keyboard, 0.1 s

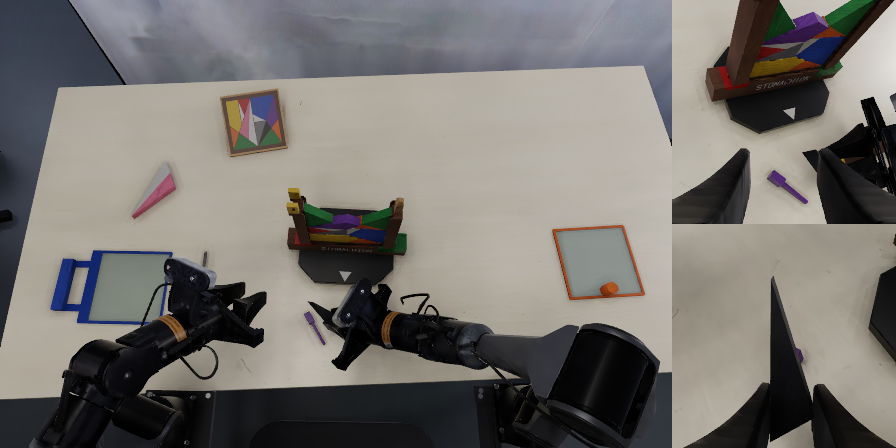R -11 837 151, -69 68 24, 50 22 84, 20. L -138 689 162, 54 64 55, 84 -33 -44, 34. Camera 907, -1 93 37, 100 1 0

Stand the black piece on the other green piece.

R> a5 s5 i3 q4 x20 L> d4 f8 s2 k3
